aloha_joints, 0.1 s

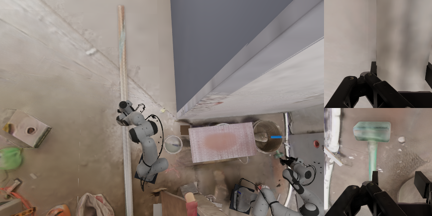R joints -100 37 55 -138 -44 166 -49, 459 -763 164, 36 9 -93, -57 81 -14, 60. L joints 33 44 9 -117 -18 158 32, 399 864 12, -3 -2 -100, -39 92 -1, 70. Camera 94 665 2283, 20 -6 -98, 31 -94 12
[0.575, 0.775, 0.164, -2.041, -0.313, 2.759, 0.567, 0.79, -1.749, 0.646, 0.958, -2.401, -0.771, 2.899, -0.856, 0.67]

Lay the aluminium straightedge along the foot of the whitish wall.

[0.491, 0.591, 0.276, -2.049, -0.213, 2.523, 0.505, 0.33, -1.749, 0.646, 0.958, -2.401, -0.771, 2.899, -0.856, 0.68]
